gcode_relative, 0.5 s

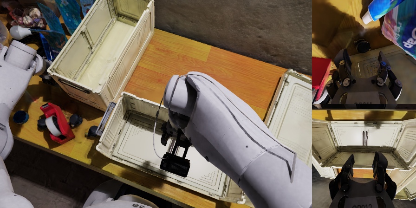R 325 -8 281, -19 -3 -98, -2 100 -2, 55. L 475 575 59, 29 -5 -96, 95 -8 29, 83. Camera 182 6 938, 33 12 -93, 35 -94 0

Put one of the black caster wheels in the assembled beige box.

T1 G91 G1 X0.0 Y0.0 Z0.0 A0.0 B0.0 C0.0 S56.4
T2 G91 G1 X4.6 Y-0.9 Z-28.3 A-0.3 B0.0 C0.1 S42.7
